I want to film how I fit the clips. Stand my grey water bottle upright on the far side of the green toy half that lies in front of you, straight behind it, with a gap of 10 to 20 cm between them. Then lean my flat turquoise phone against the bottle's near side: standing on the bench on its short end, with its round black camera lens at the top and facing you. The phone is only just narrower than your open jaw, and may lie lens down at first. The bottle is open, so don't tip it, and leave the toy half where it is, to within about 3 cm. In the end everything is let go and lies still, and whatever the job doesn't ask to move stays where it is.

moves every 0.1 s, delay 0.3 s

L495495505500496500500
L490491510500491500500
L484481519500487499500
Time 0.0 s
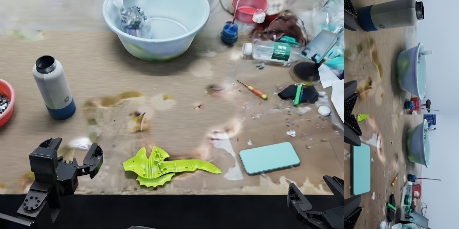C553 R590684349476526594597502525083e589701218 L449683374513526596599502486083e432712255

L479476525499484499500e521492558
L474465532501486499500e497481563
L470462536501490499500
L462462536500496499500
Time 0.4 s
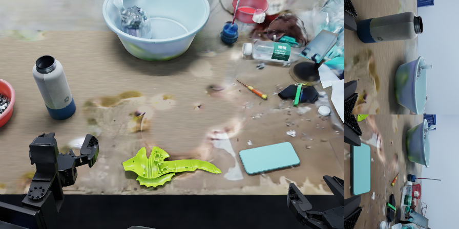C553 R590684349476526594597502525083e589701218 L442679379497528596600502502083e436711266

L466463535500503499500e455463539
L467469529500505500500
L475475523500508500500
L483484514500506500500
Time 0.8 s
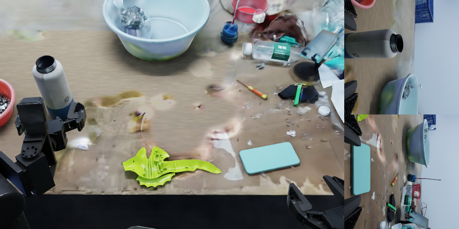C553 R590684349476526594597502525083e589701218 L431666393489529595599500511083e429701287

L488490508500503500500e466482493
L496496504e477489493
L497502501
L500502500
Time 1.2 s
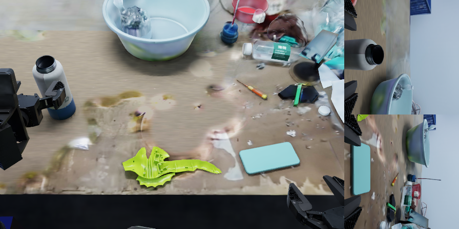C553 R590684349476526594597502525083e589701218 L423657402498529596600499502083e414691293

hold
hold
L500503505
L499505510
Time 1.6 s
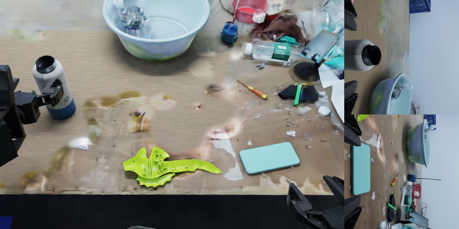C553 R590684349476526594597502525083e589701218 L422657402499529596600499502083e410689292

L498508517e484491494
L498509523e483489495
L500500500500500500500
L500500500
L498501503
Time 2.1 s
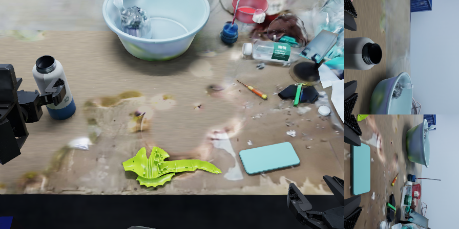C553 R590684349476526594597502525083e589701218 L423658405499529596600499501083e410689292

L501499502
hold
hold
hold
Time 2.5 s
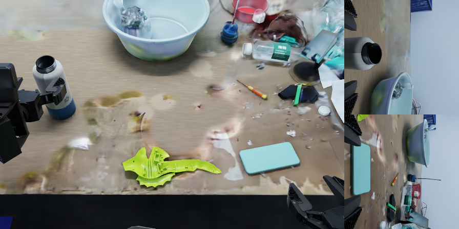C553 R590684349476526594597502525083e589701218 L423658405499530595600499501083e410689292

hold
L502499500500496499482
L503499500500492500482
L510497500501489500484e519505510
L510496499501486500492e521505511
L514499500500486500500
